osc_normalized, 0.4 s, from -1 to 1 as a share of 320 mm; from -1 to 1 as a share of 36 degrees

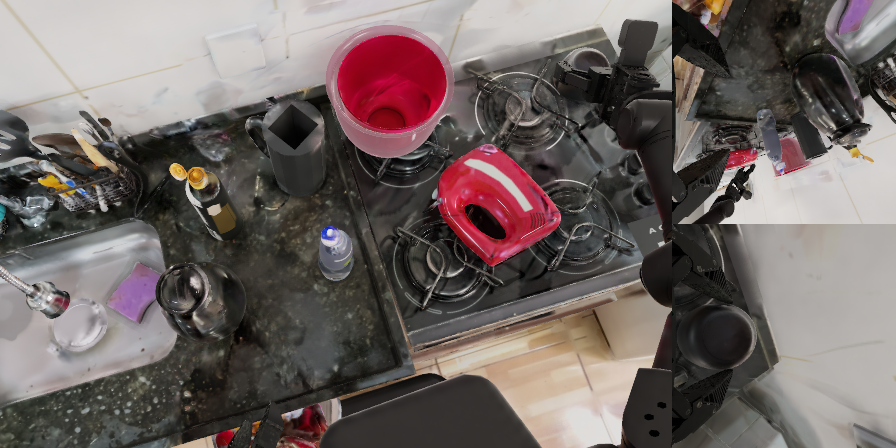R 635 -627 169, 69 -28 -66, -37 -93 1, 90. L 183 146 257, 74 -51 -43, 12 -53 84, 95. Camera 156 45 1170, 28 -8 -95, -28 -96 0

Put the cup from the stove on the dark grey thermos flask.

[0.000, 0.001, 0.043, 0.000, 0.000, 0.000, -0.03, 0.000, 0.000, 0.000, 0.000, 0.000, 0.000, -1.00]
